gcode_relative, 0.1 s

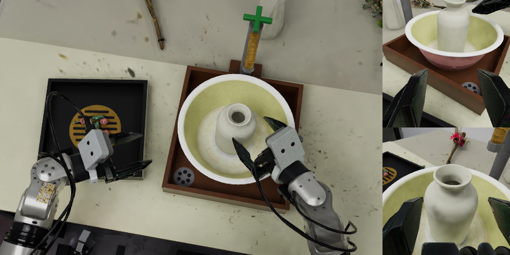R 364 -41 141, 69 67 -29, 70 -71 1, 69. L 298 153 130, 51 -83 -22, -85 -53 4, 48. Camera 65 19 941, 34 6 -94, 18 -98 0

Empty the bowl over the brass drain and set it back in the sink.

T1 G91 G1 X-11.4 Y-12.2 Z4.6 A0.0 B0.0 C0.0 S69.9
T2 G91 G1 X0.0 Y0.0 Z0.0 A0.0 B0.0 C0.0 S49.2
